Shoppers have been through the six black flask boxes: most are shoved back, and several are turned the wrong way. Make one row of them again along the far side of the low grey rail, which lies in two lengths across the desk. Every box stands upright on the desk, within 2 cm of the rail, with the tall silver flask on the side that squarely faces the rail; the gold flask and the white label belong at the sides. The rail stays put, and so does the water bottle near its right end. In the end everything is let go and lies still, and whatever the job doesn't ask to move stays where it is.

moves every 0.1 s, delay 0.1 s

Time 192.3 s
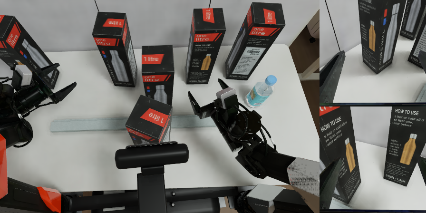C566 R530642333463506593593499537094 L422642344569506572572500431093

R505500518500508501500 L460498504501486500500
R505500517500509501500 L460499504501486500500
R505500518500509500500 L459499505500485500500
R504499517500508500500 L459500505500485500500
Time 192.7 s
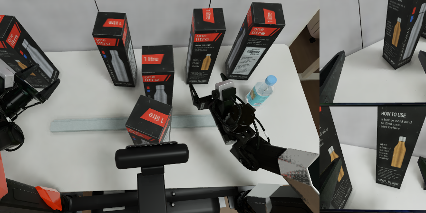C566 R532642339474506596597499526094 L408641345554505584584500446093

R504500518500508500500 L459499505500485500500
R504500518500508500500 L459500506500485500500
R504500518500508500500 L460501506500486500500
R504500518500509501500 L460501507500486500500
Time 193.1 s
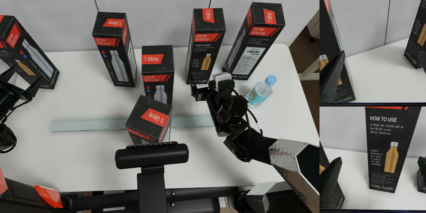C566 R533642346484506599599499516094 L393641347537505593593500463093

R503500517500509501500 L461501508500486500500
R502501516500507500500 L465500507500488500500
R501500511500505500500 L475501505499492500500
R502500511500504500500 L480501506499493500500
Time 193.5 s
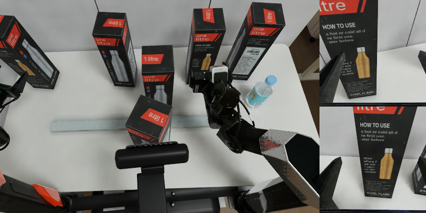C566 R534642351494506600600499506094 L380641349523505597597500477093

R502500511500504500500 L482501507500493500500
R502501510500504500500 L485500507500493500500
R502501508500503500500 L488501505500495500500
R502500507 L492500504500497500500
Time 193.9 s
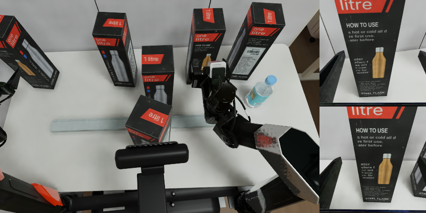C566 R534642354498505600600499502094 L375641351514505599599500486093

R502500506 L495501505
R502501506 L497500507
R501501506 L499501508
R501501506 L501501509500499500500
